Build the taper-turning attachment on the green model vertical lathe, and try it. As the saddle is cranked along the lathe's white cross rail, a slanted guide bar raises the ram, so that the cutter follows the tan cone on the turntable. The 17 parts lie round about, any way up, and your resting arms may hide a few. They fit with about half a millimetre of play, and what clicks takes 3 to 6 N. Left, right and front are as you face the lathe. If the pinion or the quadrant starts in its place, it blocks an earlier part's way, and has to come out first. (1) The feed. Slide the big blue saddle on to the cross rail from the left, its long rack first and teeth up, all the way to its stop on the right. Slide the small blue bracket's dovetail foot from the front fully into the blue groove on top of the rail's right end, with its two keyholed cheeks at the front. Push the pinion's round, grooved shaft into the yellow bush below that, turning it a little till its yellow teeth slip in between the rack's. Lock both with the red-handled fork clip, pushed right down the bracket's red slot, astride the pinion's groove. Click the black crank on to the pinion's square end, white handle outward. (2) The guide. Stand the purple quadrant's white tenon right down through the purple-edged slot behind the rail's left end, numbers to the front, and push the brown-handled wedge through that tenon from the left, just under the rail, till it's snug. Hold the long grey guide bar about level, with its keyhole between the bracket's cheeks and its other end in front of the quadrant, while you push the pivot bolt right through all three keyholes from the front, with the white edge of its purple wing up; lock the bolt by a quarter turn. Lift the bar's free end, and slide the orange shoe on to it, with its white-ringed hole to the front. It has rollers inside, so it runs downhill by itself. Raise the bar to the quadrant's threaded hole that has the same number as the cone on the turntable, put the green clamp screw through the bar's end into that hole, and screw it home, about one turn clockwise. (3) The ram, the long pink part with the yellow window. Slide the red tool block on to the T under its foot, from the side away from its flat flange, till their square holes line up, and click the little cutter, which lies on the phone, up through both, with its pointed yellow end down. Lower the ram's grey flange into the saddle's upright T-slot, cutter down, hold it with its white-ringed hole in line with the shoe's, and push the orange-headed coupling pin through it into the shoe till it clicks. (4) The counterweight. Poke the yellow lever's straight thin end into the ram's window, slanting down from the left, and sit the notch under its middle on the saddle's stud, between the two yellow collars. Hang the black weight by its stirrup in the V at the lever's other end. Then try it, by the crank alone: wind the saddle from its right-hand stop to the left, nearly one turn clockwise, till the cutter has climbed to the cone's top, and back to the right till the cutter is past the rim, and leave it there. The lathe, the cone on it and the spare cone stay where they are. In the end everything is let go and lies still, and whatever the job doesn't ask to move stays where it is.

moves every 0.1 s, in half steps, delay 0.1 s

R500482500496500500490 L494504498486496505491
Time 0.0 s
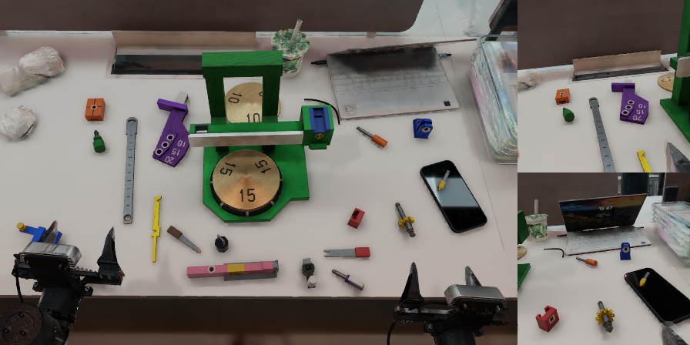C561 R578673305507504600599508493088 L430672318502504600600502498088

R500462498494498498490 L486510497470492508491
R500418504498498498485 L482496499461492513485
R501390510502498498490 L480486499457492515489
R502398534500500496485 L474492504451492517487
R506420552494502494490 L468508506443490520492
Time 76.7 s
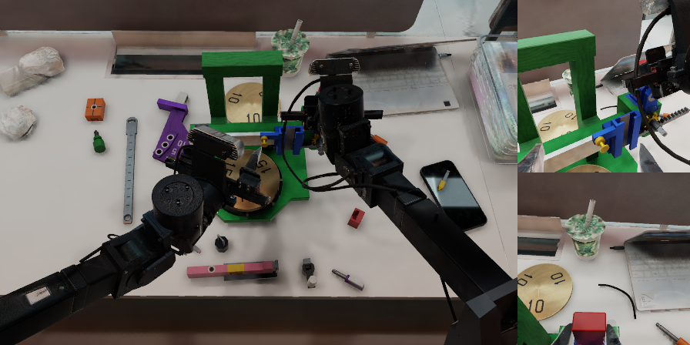C561 R533657380498539592600499502019 L496649344538516591593495463055

R498506500
R498506500
R498506500
R498506500
R500506500
R500504500
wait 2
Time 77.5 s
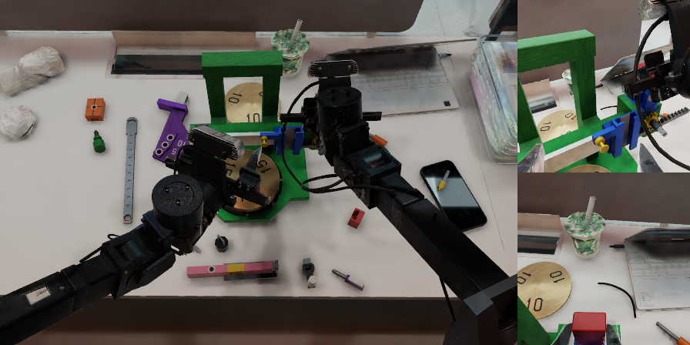C561 R533658380499540592600498502019 L496649344538516591593495463055

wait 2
R500506500
R500512498496500500490
R502516498
R502518496494500498490
R500522496494500498490
R502526494492500499490
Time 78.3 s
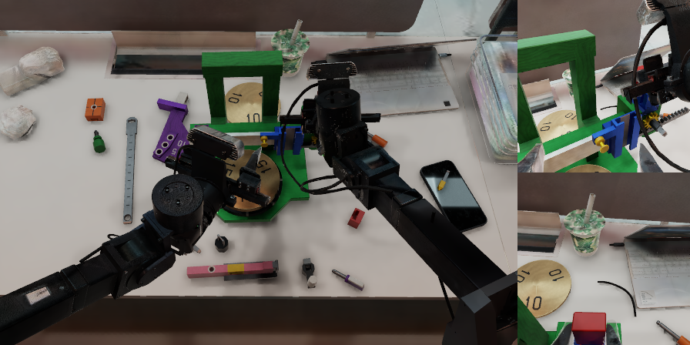C561 R533660380499540592600498502019 L496649344538516591593495463055

R502530494492500497490
R502530494492500497490
R501534492490500497490
R503540490488500497490
R503544490486498495490
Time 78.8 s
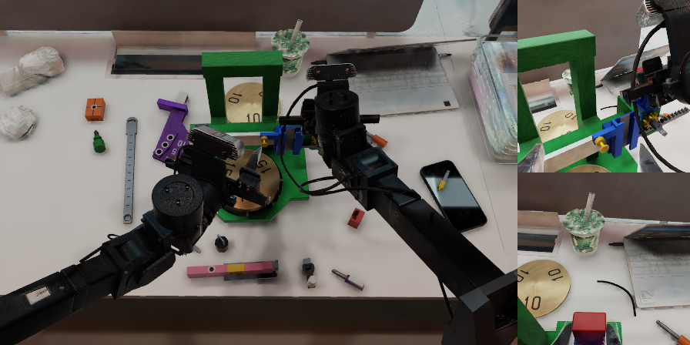C561 R532660380500539592600498501019 L496649344538516591593495463055

R503550488484498495490
R503554488482498495490
R505560486480498493490
R505562486480498493490
R505562486480498493490
R505560486480498493490
R505554486482498495490
R503548488484498495490
R503544490486498495490
R503538492488498497490
R502534494490498499490
R502528494492498499490
R502522496492498499490
R500518498494498500490
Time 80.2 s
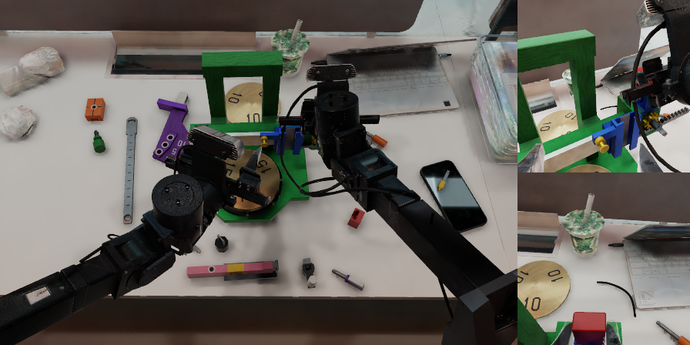C561 R533660380500539592600498501019 L496649344538516591593495463055

R500514498496498500490
R500510500
R500510500
R500512500
R500512500
R500512500
R500510500
R500510498
R500510498
R500510500
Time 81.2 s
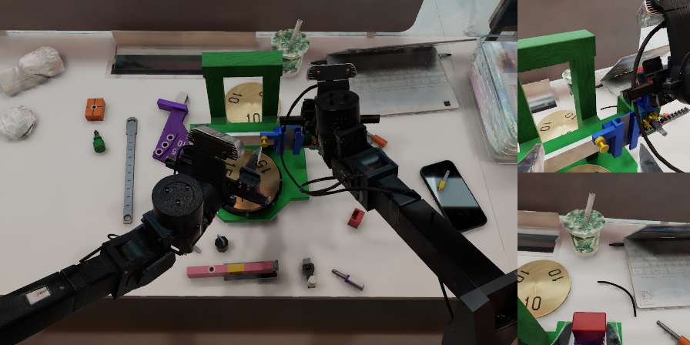C561 R533660380499539592600498502019 L496649344538516591593495463055

R500510498498500500514
R500508498498500500509
R500506498498500500505
R500490500
R500486502
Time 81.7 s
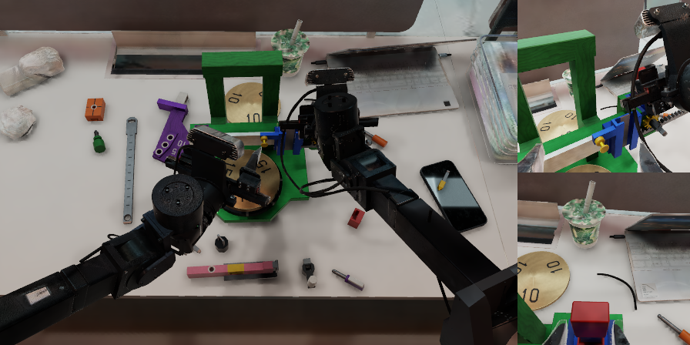C561 R533664380499542591600497502027 L496649344538516591593495463055

R500486500
R500486500
R500488500
R500492500
R500496500
hold
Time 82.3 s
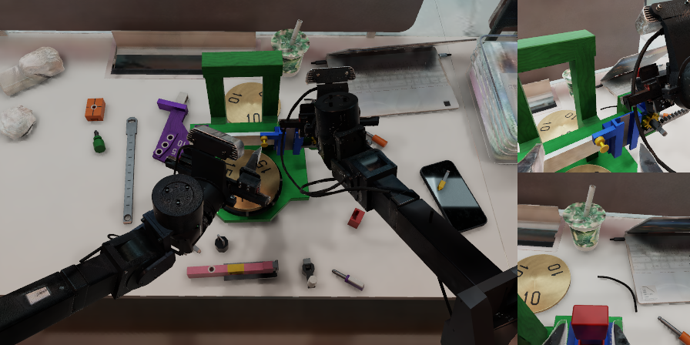C561 R533662380499541591600498502027 L496649344538516591593495463055

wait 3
R500500474496500498500 L491496517496500504500
R502502446490500499500 L484494533495500508500
R496488434482496499507 L466480554495494510500
R481478433476490502507 L456470567495492512500
R473532426458488501509 L437460582495488510500
R468592416444486498506 L426460589493486511500
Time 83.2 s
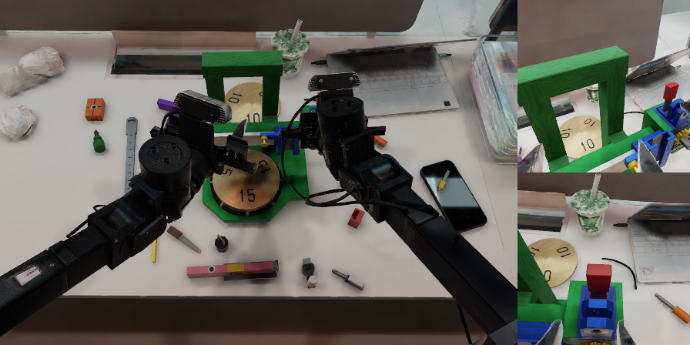C561 R531657367495552586600500506036 L487640358531520593595499469055

R473632404433486494500 L414482594489484513500
R481632399433488494500 L412502594485484513500
R489624393433492492500 L412534588479484515500
R494614386435494492500 L411552582473486516500
R502600384439498492500 L417568580469490514500
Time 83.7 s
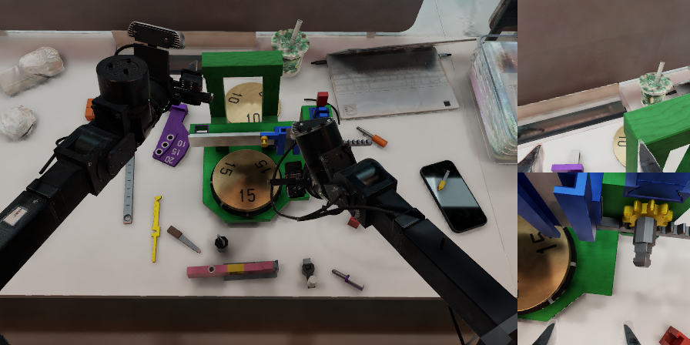C561 R526683344492586551599501514039 L465640382513533593599505484055

R504586385441498492500 L423574577467494510500
R509568397447500490500 L453592571464500508500
R511558403451500489500 L480606563460506507500
R512546415459502491500 L503624544460510505500
R513538423463502490500 L504632524462510505500
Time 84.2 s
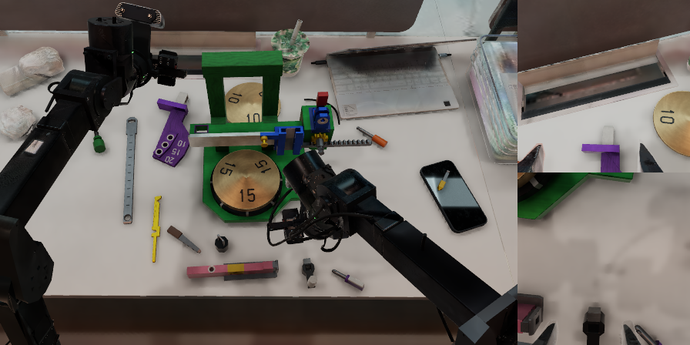C561 R527697323497598518599501513039 L453663399509559581599507484055

R510528441471502492500 L499626508464506502500
R509522453475502492500 L498618498468506502500
R508516469484500495500 L497604490472504502500
R507512480488500497500 L495594486476504502500
R505510486492500497500 L495576486480502501500
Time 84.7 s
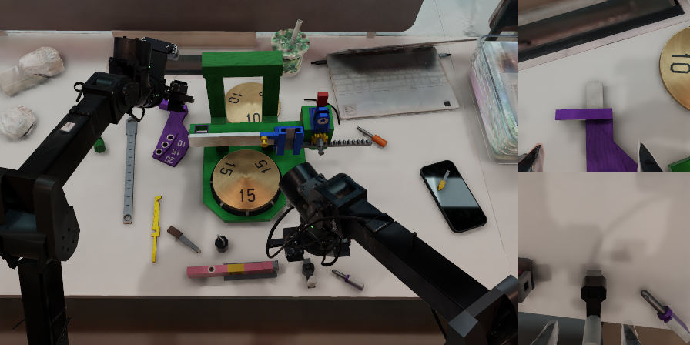C561 R528700317500600507599499512039 L453690399510577563598504480055

R505508486492500497500 L495566484482502501500
R505508486492500497500 L497556484484502501500
R505510486492500497500 L497546486486502499500
R503506490494500498500 L499528490490502499500
R502504494 L499514492
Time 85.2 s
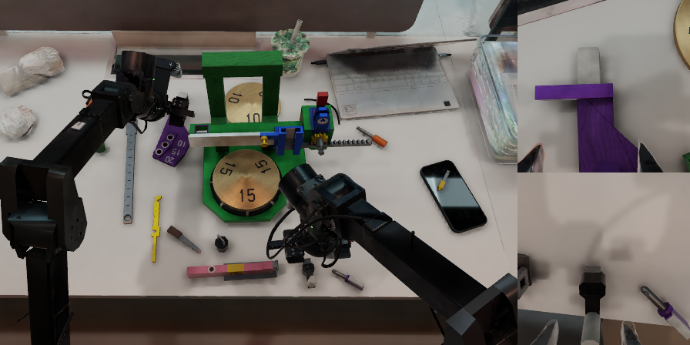C561 R528700315501600505599499512039 L452701397510583555598502479055

R502502496 L500504496
hold
L500502496
L500502496
L500502496
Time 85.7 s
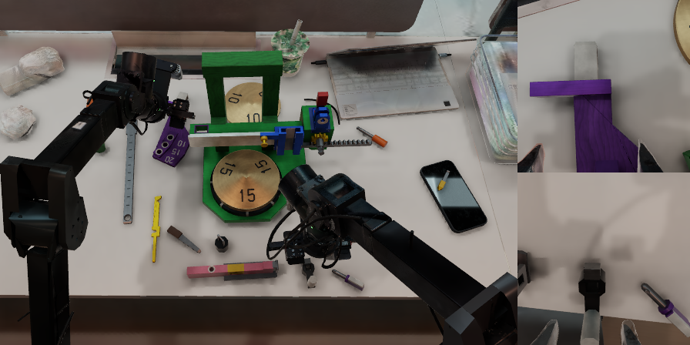C561 R528701315501600504599499512039 L452702397510583555598502478055

hold
hold
hold
R494522506504498500500
R489544511506498502500
R491556509
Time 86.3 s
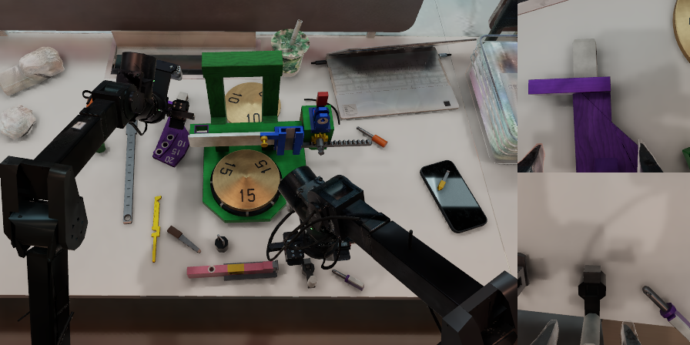C561 R528705315501600504599499512039 L452702397511583554598502478055

R496552504502500500500
R500542504
R500536502
R500526502502500498500
R502520500
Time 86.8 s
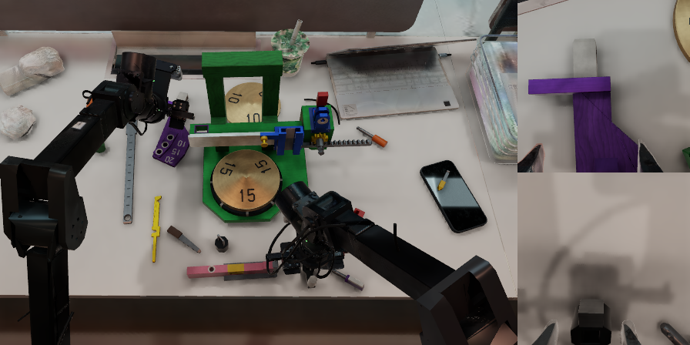C561 R528714314501600503599498513039 L452702397511583554598502478055

R502510502
R502504504
R500500506502500500471
R500500504500500500471
R500500502500500500483
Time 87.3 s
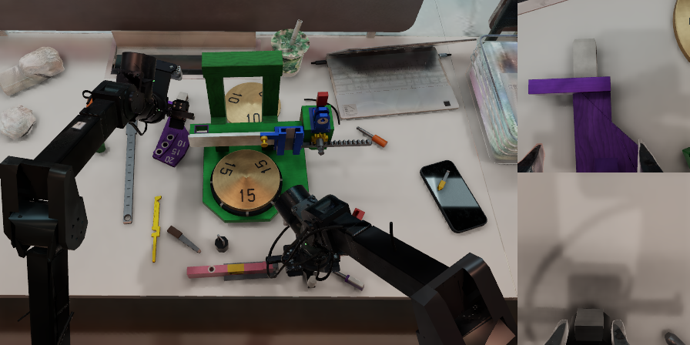C561 R528716314502600503599498513024 L452702397511583554598502478055

R500500502502500500487
R500500502502500500487
R500500502502500500487
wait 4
R495476518508494501490
R492452535518486503490
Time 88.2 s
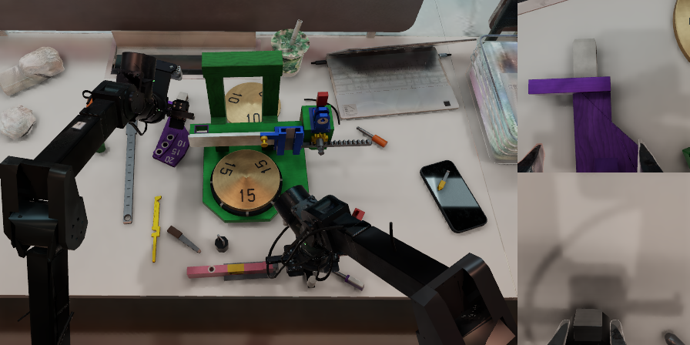C561 R528716315502600505599497514024 L452702397511583554598502478055

R488454553536476504490
R484470563548468505490
R485476569558466504490
R479470576569462505490
R479454580574466503490
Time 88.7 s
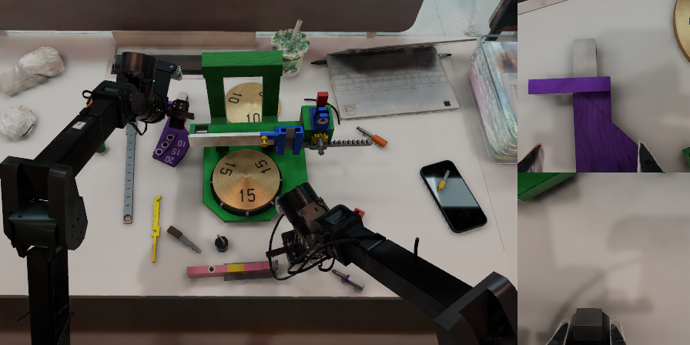C561 R525709328493591542594491534024 L452702397511583554598502478055

R481446579574470501490
R487438577572476497490
R489434573572482495490
R497428568570488493490
R502424564570492491490
